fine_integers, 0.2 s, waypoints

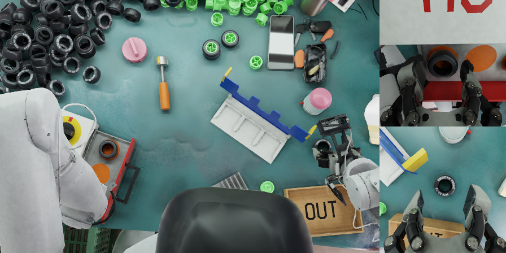R 350 -320 70, 47 17 -86, 34 -94 0, 73. L 176 301 36, 5 17 -98, 96 -27 0, 58. Camera 167 31 1299, 17 1 -99, 7 -100 0
34964,-32036,7042,-29065,-5082,-7838,7324,17560,30051,3555,-24161,-18241,-2134,5825

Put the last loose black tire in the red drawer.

35038,-32042,6238,-29062,-5079,-7842,7372,17539,30064,3582,-24152,-18248,-2126,6591
